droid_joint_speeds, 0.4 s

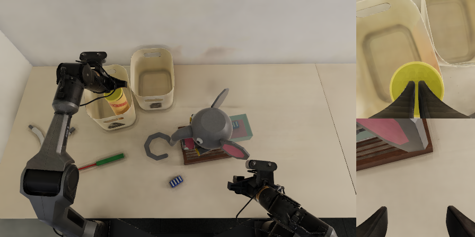R joints 52 45 -25 -21 48 64, 156 -200 145, 47 14 -87, -3 -98 -17, 57. L joints -6 104 -103 -2 67 0, 450 252 258, 43 -5 -90, -6 -100 3, 3. Camera 21 8 915, 42 1 -91, 0 -100 -1

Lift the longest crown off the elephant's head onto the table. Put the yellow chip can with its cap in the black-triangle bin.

[0.00, 0.00, 0.00, 0.00, 0.00, 0.00, 0.41, -0.06, 0.02, 0.21, 0.03, -0.22, -0.02, 0.98]
